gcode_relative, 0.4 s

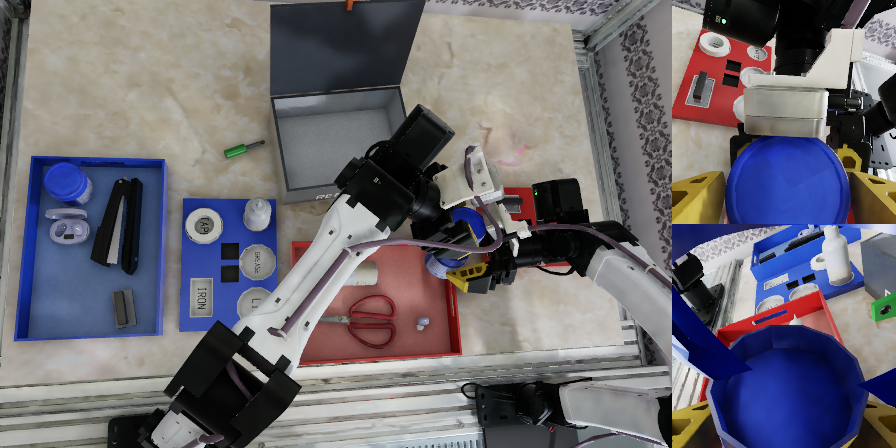R 251 -124 141, -4 95 -31, 92 -8 -37, 56. L 289 -114 222, -20 -84 -50, -93 1 36, 60. Camera 153 202 860, 20 -19 -96, -5 -98 19

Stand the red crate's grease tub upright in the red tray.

T1 G91 G1 X0.5 Y0.0 Z0.5 A0.0 B-0.3 C0.0 S15.5
T2 G91 G1 X1.7 Y2.1 Z-3.3 A0.7 B0.3 C0.1 S18.8
